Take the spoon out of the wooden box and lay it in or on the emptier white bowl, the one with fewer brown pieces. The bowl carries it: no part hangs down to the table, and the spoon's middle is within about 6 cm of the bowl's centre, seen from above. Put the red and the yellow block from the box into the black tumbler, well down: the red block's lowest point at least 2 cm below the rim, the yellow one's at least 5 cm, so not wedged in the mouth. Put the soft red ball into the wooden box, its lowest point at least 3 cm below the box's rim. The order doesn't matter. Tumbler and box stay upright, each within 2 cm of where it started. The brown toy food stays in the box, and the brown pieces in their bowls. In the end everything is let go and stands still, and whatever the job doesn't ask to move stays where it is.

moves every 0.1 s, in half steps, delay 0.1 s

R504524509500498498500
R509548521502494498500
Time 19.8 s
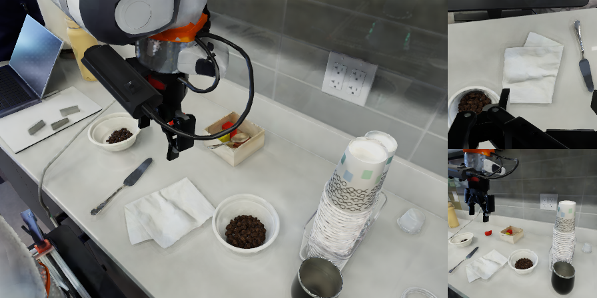C543 R471599360480598500436486575088e404508275

R516570535501492496500
R518582543501490496500
R522582552499490496500
R523576558501490496500
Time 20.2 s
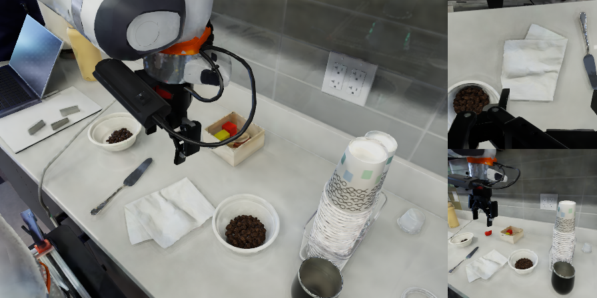C543 R474608365482598500433488574088e409506280

R529568563501488494495
R530562567501486494495
R535554572503484493489
R538550578502482491493
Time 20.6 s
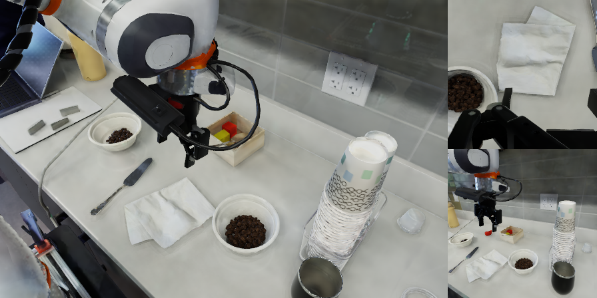C543 R477617372485599500430490571083e416503288

R543546581502482491488
R545544580500482492494
R547542580500482492490
R549540581500482490495
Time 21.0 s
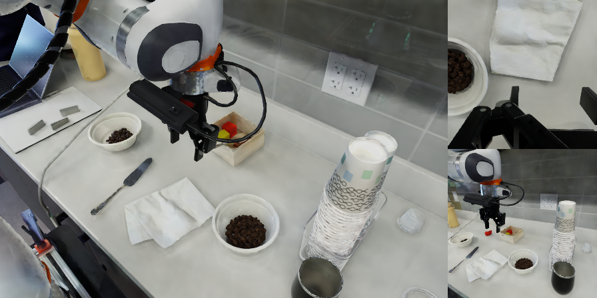C543 R482624382489599500425491565070e424502299

R550538583500482490489
R550536583500482490494
R550534585500482492490
R550534585500482492495
